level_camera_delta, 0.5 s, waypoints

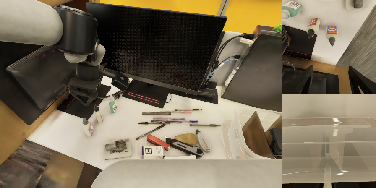R 432 458 179, 1 100 8, -96 -1 27, 9. L -164 319 299, -26 97 1, -3 0 -100, 55. Base. Camera 538, 0 72 69, 100 0 0

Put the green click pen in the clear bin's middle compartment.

R500502499500499500496 L500500500500500500501
